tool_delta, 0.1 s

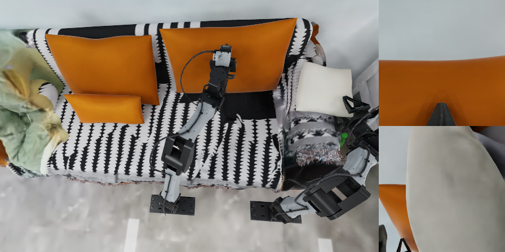R 498 831 374, -26 19 95, 5 98 -18, 96. L 63 718 608, 21 -13 97, 98 -4 -22, 0. Camera 1067, -11 93 36, 99 12 0

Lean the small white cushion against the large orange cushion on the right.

R506519506495504504501 L479512519492497503500
